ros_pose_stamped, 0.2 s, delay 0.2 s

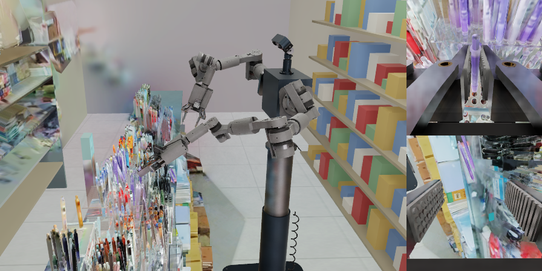R 428 -21 303, 36 -8 -93, 91 -20 37, 60. L 645 484 280, 82 0 -58, 1 -100 1, 8. Camera 556 1836 912, -10 -93 -34, -99 10 0
right_pose: {position: {x: 0.4280, y: -0.0212, z: 0.3027}, orientation: {x: 0.764, y: 0.617, z: 0.118, w: 0.147}}
right_gripper: {position: 0.0596}
left_pose: {position: {x: 0.6450, y: 0.4842, z: 0.2798}, orientation: {x: 0.888, y: 0.006, z: 0.461, w: 0.002}}
left_gripper: {position: 0.0078}

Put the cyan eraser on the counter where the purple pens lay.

right_pose: {position: {x: 0.4348, y: -0.0325, z: 0.2833}, orientation: {x: 0.749, y: 0.629, z: 0.111, w: 0.176}}
right_gripper: {position: 0.0594}
left_pose: {position: {x: 0.6451, y: 0.4840, z: 0.2799}, orientation: {x: 0.887, y: 0.007, z: 0.461, w: 0.003}}
left_gripper: {position: 0.0014}
